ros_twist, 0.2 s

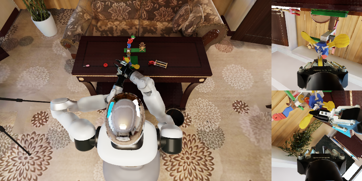R 535 125 224, 68 72 -11, -59 46 -66, 26. L 580 45 156, 87 -32 39, 38 92 -10, 15. Camera -162 -37 1054, 49 1 -87, 3 -100 1

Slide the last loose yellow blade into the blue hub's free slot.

right_twist: {linear: {x: 0.000, y: 0.000, z: 0.000}, angular: {x: 0.00, y: 0.00, z: 0.00}}
right_gripper: {position: 0.026}
left_twist: {linear: {x: 0.001, y: 0.001, z: -0.003}, angular: {x: 0.00, y: 0.01, z: 0.00}}
left_gripper: {position: 0.000}
